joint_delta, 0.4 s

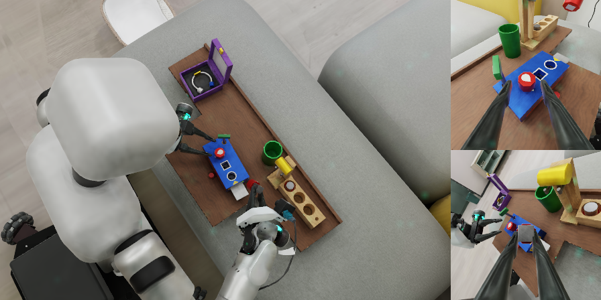R joints -15 -61 21 -21 92 7 33, 272 -150 191, 50 76 -43, 49 -65 -58, 17. L joints -30 43 -66 -20 -38 17 7, 241 25 128, 63 -70 -33, -75 -67 0, 37. Camera 101 -280 1145, 16 26 -95, 85 -53 0

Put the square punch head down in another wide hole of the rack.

R364555582642243471497483 L493476498532500496501501
